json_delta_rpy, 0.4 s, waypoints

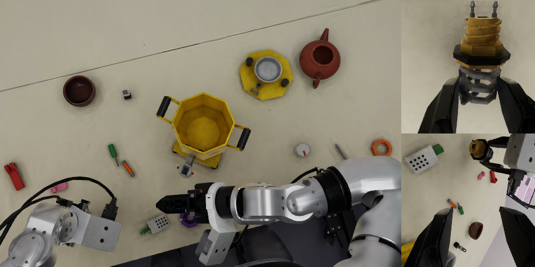R 182 74 122, 17 80 -58, 10 57 81, 45. L 189 245 43, -1 -2 -100, -87 49 0, 33. Camera 139 34 833, 21 -5 -98, -22 -97 0

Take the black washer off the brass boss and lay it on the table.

{"right": {"rotation": {"roll": 0.0, "pitch": 0.0, "yaw": -0.1}, "grip": 0.58}, "left": {"position": {"x": 7.7, "y": -70.4, "z": 23.7}, "rotation": {"roll": -22.4, "pitch": 10.4, "yaw": 9.7}, "grip": 0.00}}
